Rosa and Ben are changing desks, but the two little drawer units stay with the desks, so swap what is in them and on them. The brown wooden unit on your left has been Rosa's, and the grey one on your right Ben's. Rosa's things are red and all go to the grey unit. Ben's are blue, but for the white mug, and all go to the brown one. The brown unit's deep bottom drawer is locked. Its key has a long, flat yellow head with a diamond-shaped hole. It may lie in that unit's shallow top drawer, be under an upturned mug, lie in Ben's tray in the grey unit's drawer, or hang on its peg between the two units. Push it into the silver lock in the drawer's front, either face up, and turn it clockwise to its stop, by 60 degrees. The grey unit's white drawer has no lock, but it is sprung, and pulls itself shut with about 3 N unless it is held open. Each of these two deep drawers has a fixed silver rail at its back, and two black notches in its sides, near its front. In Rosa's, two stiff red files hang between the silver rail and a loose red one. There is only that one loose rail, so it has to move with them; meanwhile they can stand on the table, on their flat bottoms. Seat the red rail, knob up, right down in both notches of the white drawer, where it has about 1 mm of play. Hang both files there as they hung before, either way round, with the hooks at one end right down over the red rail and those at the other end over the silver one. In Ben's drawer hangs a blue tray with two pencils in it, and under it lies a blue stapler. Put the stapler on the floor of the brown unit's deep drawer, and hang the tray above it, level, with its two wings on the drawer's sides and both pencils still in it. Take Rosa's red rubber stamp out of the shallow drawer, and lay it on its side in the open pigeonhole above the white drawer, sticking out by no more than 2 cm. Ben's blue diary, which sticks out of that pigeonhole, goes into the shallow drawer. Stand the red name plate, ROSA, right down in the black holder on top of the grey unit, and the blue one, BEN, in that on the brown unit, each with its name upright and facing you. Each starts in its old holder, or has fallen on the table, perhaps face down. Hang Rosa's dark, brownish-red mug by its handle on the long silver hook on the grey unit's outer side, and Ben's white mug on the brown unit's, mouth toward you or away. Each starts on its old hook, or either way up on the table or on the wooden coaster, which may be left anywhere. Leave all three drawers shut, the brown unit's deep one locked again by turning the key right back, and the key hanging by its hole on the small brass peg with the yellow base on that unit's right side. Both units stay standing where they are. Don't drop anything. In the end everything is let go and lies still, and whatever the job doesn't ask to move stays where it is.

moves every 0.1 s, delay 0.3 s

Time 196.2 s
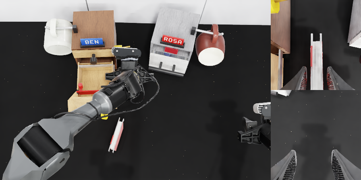C566 R576676310491576564599502512044 L496710360504581558600498496026

hold
hold
hold
R495504505502495496500 L501488493
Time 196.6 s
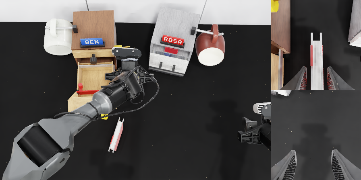C566 R576676310491576564599502512044 L496710360504582558600499496026

R491507510503490493500 L501475488
R487511515505486489500 L493465483
R487514516506484486500 L488461479500501500500
R491513512504489489500 L490473484
R493513511503490491500 L482481485500502500500
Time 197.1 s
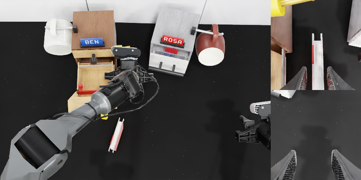C566 R574675311490574566598498518044 L495706359503582558600499496026

R493513511503491491500 L473486485
R491514513504489490500 L465485484501502500500
R493512510503492493500 L474487490
R493512510503492492500 L474485490502502499500
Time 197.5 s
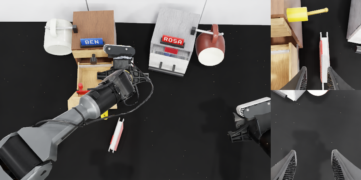C566 R570677315489571570594486530044 L490697353504582558600499494026

R491513511503491491500 L471484489502502499500
R489515513503489490500 L467482486502503499500
R493513510502492492500 L477486491502502499500
R492512510503492491500 L476486490502502499500
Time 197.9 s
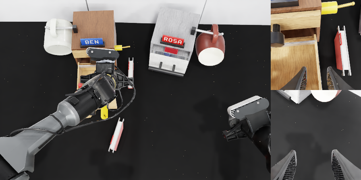C566 R567680318487568572590477537044 L480693349505581558600499493026

R491513511503491491500 L473486488502503499500
R489515512504490490500 L468483484502503499500
R492513509503493492500 L477486490
R491512509503492492495 L477488488501502499500
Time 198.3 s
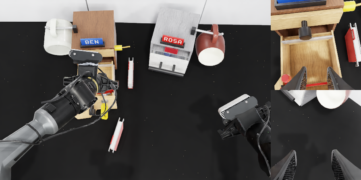C566 R564682322486566574584468544044 L470688345506580559600499491026

R490513511503492491495 L473489485501503499500
R488514513504490490500 L468487481502504500500
R491513509503492492500 L477489487502502499500
R490513509503492492500 L478491486502502499500
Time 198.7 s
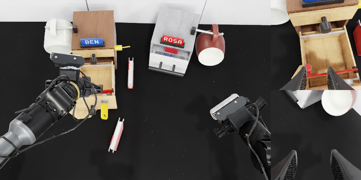C566 R562684325486564576577459549041 L461683340507580560599499489026

R489513511504491491500 L474491483502503499500
R486514513505490489500 L468491479502503499500
R489512509504492491500 L478492485501503499500
R488512509504492492500 L479494483502503500500
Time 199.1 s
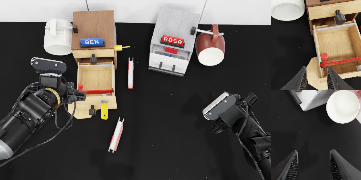C566 R559687328485563576570452553040 L452680335508579561599500487026

R487514510505492491500 L476495480502503500500
R485515512506491490500 L470496475502503500500
R489513509504494493500 L479496482
R490512509504494493500 L480498480
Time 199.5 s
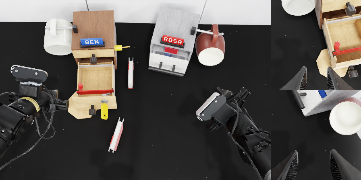C566 R555690333482559578558442557040 L442678328510578562599500484026

R488514511505492492500 L477500476500502499500
R485515513506490491500 L472501471500503500500
R481517517509488488500 L474502470500504500500
R479518518510487488500 L479503473500504500500
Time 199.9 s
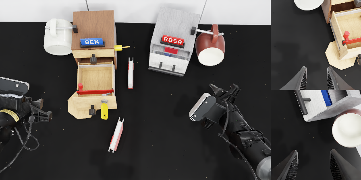C566 R552693337481556580549434557040 L433677321511577563598500482026

R483513514508489490500 L488502481500503499500
R485511512508490492495 L496501490
R485509511507491493495 L501501496
R485508512507492494500 L502501499
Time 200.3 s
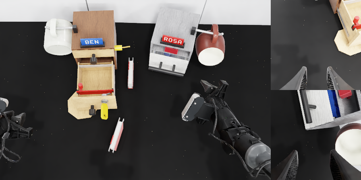C566 R547698342478552583535425556040 L423677312512577563598501480026

R486506511507493494500 L502501499
R488504508506494496500
R489504507505494497500
R490504506504495497500
